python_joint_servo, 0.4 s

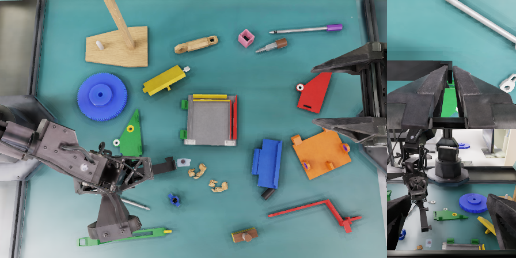R joints 1 -53 67 0 -12 -1, 4 -176 309, 1 100 1, 100 -1 2, 74. L joints -19 4 40 2 48 59, -97 182 50, 1 1 -100, -20 98 1, 3. Camera -156 -7 792, 22 4 -97, 0 -100 -5
right.servo_j([0.011, -0.923, 1.172, -0.006, -0.217, -0.011])
right.gripper.move(0.074)
left.servo_j([-0.333, 0.075, 0.698, 0.029, 0.841, 1.033])
left.gripper.move(0.003)

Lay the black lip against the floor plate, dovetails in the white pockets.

left.servo_j([-0.334, 0.071, 0.689, 0.028, 0.845, 1.034])
left.gripper.move(0.000)
